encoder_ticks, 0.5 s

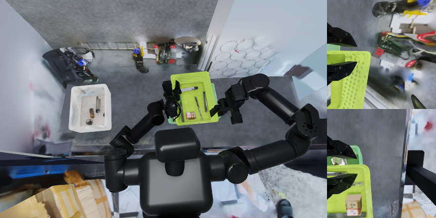R joints 59 -105 -54 -109 11 -62 59, 303 -274 162, -9 22 -97, -4 97 23, 36. L joints -26 12 -46 -115 65 29 73, 521 -39 162, 85 -11 -51, 3 -97 24, 36. Camera -7 31 1212, 32 0 -95, -4 -100 -1
2721,852,1433,812,2171,1346,2724,36,1747,2189,1523,741,2792,2377,2880,36

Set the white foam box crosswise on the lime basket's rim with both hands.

2724,849,1434,809,2172,1345,2720,37,1746,2191,1522,741,2791,2377,2882,36
